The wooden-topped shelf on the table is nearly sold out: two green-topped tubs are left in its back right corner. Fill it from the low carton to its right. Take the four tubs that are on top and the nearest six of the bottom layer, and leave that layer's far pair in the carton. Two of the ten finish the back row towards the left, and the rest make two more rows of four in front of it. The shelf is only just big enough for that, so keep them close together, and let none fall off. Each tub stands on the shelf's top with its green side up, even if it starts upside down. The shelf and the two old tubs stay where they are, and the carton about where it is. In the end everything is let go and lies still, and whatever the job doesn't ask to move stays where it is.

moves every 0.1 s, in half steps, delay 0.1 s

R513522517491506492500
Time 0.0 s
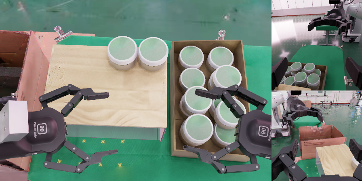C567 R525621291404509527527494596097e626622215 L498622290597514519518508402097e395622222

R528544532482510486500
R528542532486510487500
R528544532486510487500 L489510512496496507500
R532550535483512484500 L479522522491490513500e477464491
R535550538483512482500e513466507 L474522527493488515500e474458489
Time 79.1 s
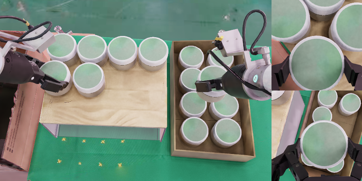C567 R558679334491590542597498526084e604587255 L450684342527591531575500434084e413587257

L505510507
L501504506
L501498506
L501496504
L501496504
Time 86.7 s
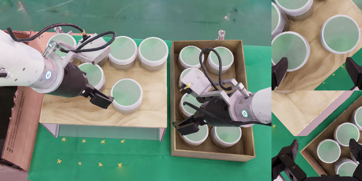C567 R541694317469591529569501573096e609597251 L482675328525593527573500432097e420578260

R559554481497504495500 L538510491497500505500
R539536488 L526508495
R529544489498504498500 L522508494498500502500
R522558492499504496500 L524510495495498503500
R529566488497504495500 L528510491
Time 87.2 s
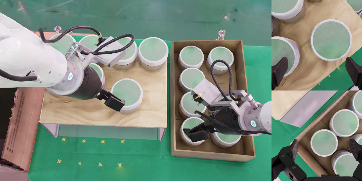C567 R550705314472592528571500571096e613602247 L488677327522594526574501433097e426577264

R518540493 L520506492
R509532496500502498500 L513506495
R505536497500502498500 L513508497498500502500
R506538493498502498500 L517508495
R503530496 L514506493498500502500
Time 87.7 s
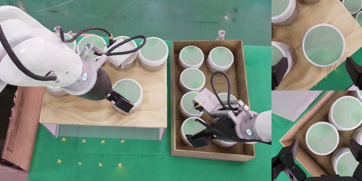C567 R553716313475592528572499569096e613607245 L493678326521595524574501433097e431577266

R501522496498502498500 L509506494
R503520495 L507506495498498502500
R501518496 L507504497
R501520496 L507504495
R499518496 L505504497
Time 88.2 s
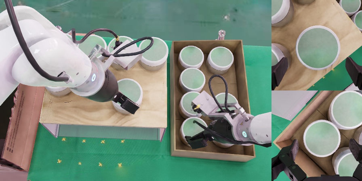C567 R554720313476593528573498568096e612609245 L496679325520595523575501434097e434577267

R501518496 L505504497
R501514496 L505504497498500502500
R501508496 L503504496e509508504
R499504496 L503504496
R501504496 L500504498
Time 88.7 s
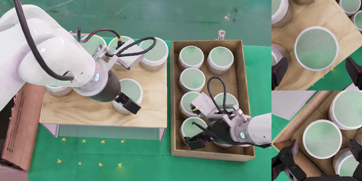C567 R554723313476593528573498568096e611611245 L496679325519595523575501434097e436577267

R501504496
R501504496
R501502496
hold
Re501510496
Re501510496
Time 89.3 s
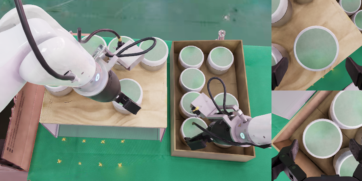C567 R554723313476593528573498568096e611611245 L496680325519596522575501434097e436578267

hold
hold
hold
R495512503 L505512505
R493520507 L510520510
R494522507 L510522512
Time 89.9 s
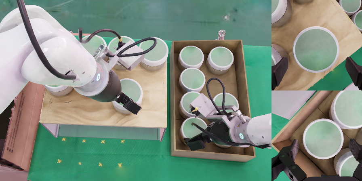C567 R553725313476593528573498568096e610612245 L497681325519596522575500434097e437578268

R496518507 L508518510
R497514504 L505514507
R498512502 L505512507
R500514502 L504512509
R500516502 L506512509
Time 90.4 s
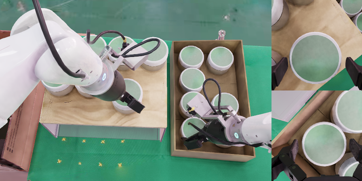C567 R552728314476593528573498568096e608615246 L499685327519596522575500434097e439581269

R500516502 L507512507
R500510500 L503508505
R502504498 L500504502
hold
hold
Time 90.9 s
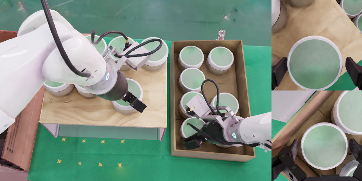C567 R552730315476593528573498568096e607616246 L500687328519596522575500434097e441582269

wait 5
R500500500500500500474 L500500500500500500474
R500500500500500500474 L500500500500500500474
R500500500500500500482 L500500500500500500481
R500500500500500500489 L500500500500500500487
R500500500500500500489 L500500500500500500487
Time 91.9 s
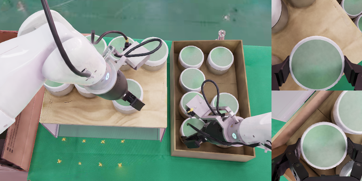C567 R552730315476593528573498568083e607615246 L500687329519596522575501434084e441582269

R500500500500500500489 L500500500500500500487
R500478500 L500496500
R500454500 L500490500
R499432506 L500488500
R496422509 L502484502
R498440508 L503484505
R497442505 L504484503
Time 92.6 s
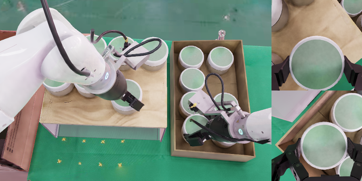C567 R552718314476593528573498568083e610609247 L499686328519596522575501434084e441581269

R496432501 L504482503
R492428509500500500490 L504482503
R490428508 L502482502502502498490
R485428503498500498490 L500482500
R483432505 L500484500500502500490
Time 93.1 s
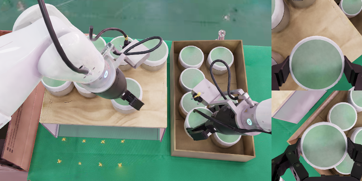C567 R552703314478594526574499568083e610601249 L499683328519596522574501433084e441580269

R480432506 L498484500
R483438503 L500484500500502498490
R481444504 L500484500
R485456505 L498488500
R487464503 L498490500
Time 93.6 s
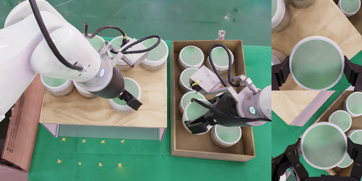C567 R548688314478594526573498568083e607592253 L498681327519596521573500432084e439579269

R489470504 L500490500502502500490
R489474504 L500490500
R491476504 L500490502
R491478504500500500490e491470506 L497492504
R491480504e491468506 L498492502
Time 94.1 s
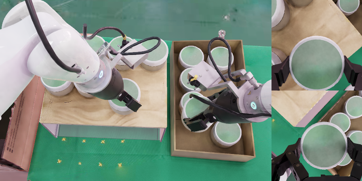C567 R546683314478594526573498568083e606588254 L498680326519596521573501431084e439578268

R491482504 L498492502
R493482505 L497492504
R495486503 L499492504
R497492504 L500492502
R497496504 L502494502
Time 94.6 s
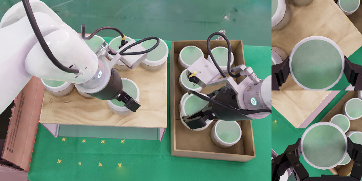C567 R545680314478594526573498568083e605584254 L497680326519596522573501431084e438578268

R497496504 L502496502
R497496504e496488501
R497496504e496488501
R497496504
hold
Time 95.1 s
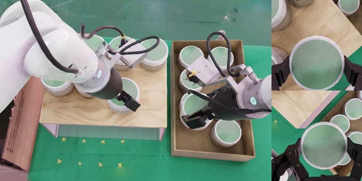C567 R545679315478594526573498568083e605583254 L497679326519596522573501431084e438578268

hold
hold
hold
hold
hold
R473500503 L478498479500506500490
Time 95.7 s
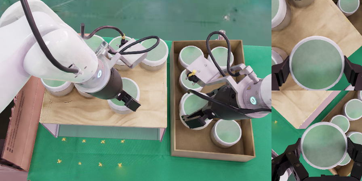C567 R545679315478594526573498568083e604583255 L497679326519596522573501431084e437578268

R443500507502504500490 L455496458500512500490
R452498507 L459498469498506500490
R454500507 L457498471498506500490
R447502508502504500490 L453496462500510500490
R438502506 L443498458500510500490
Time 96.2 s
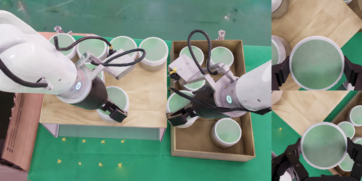C567 R534679316478594527575498566083e598582258 L489678318521596520567501426084e427578264

R441506510502502500490 L441504480500510500490
R445510511502504500490 L445508497500508500490
R453510509 L453512503498504500490
R468514508500502500490 L470518506498504500490
R478516510 L482522511
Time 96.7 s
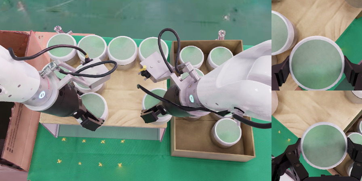C567 R519680319478593529577498564083e587583263 L476679315522596519560502420084e416579259

R480516508 L488522510
R484514507 L488518510498500500490
R489510504 L490514508
R495510505 L495514503
R497512505 L498516502
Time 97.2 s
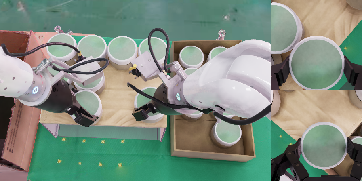C567 R515683320478593530578498563083e583584265 L473683318522596518560501420084e416582259

R494514507 L497516504
R493514505 L495516503
R497510504 L498512502
R500506500 L498508500
L500504498
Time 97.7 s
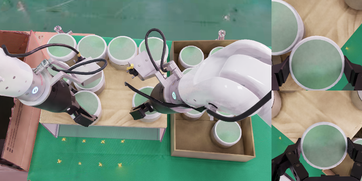C567 R514685322478593530578498563083e581586265 L472686319523596518560501420084e416583259

hold
L500504498
hold
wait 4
R500500500500500500515 L500500500500502500514
R500500500500500500515 L500500500500502500514
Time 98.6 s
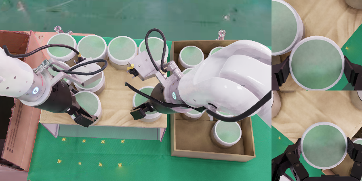C567 R514685322478593530578498563084e581586265 L472686319523596518560501420084e416583259

R500498500500500500512 L500498498500500498511
hold
R505480495 L497490495
R510460492 L495480495
R529448506504504503500 L495468497
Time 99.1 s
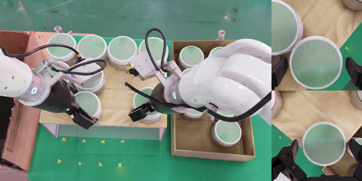C567 R514683321478593530577498563096e582584265 L472685319523596518559501420097e416583259

R547452518505508503500 L495464497
R545466517504508501500 L496472497
R544480523504506503500 L507474497
R555488532505506503500 L519474496500498500500
R567490540505510503500 L526472495
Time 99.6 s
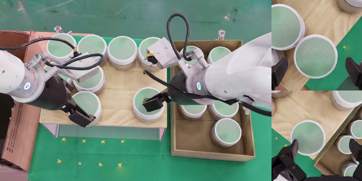C567 R525674326478591534580497559096e590580262 L472678318523596518560500420097e415579258

R540496524504506503500 L519480496
R538504526504508503500 L525490499502500498500
R548510534505508503500 L537496499e507488504
R563514543505510503500 L545496501502500498500
R540508526504506503500 L531494500
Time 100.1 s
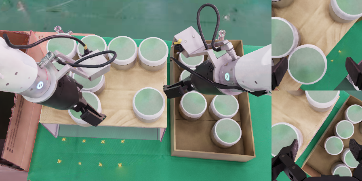C567 R537675334479589540584496554096e597583259 L479675317524595519562500421097e418577260

R531520527504506503500 L531500500502502498500
R534536535505508505500 L536504501
R547546540505510503500 L545506499502500498500
R532528525504506503500 L527506497
R520534522504506503500 L525508499
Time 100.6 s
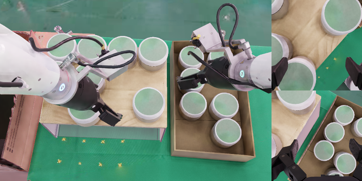C567 R546682342479587545587497549096e602590256 L489675318525595521563500422097e422576262

R519552528505508503500 L532510502502500500500
R523566529505510503500 L545510501502500498500
R519542518504506501500 L527506499
R517542518504506501500 L523506498
R517552528505508503500 L527506499502498500500
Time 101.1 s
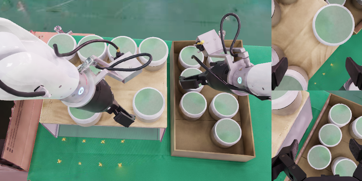C567 R549693349479584550590497543096e603598255 L496677318526594522563501423097e427577264

R519570526504510503500 L535508499
R509544516504506501500 L523506498
R505544513504504501500 L520506500500502498500
R510554520505506503500 L522506502
R513562517504508503500 L524506501500498498500
